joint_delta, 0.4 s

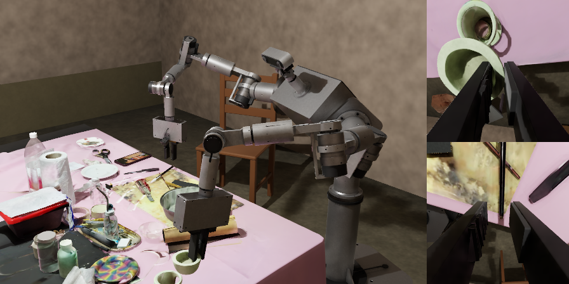R joints 88 33 -48 -92 107 79 10, 649 -395 78, 1 -1 -100, 64 -77 1, 25. L joints 110 -35 -144 -62 -99 73 48, 849 477 160, 17 4 -98, -96 -22 -18, 13. Base. Camera 1221 1513 866, -35 -87 -34, -93 37 0

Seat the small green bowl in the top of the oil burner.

R500500500500500500500499 L574434474586480474509487 B500500502
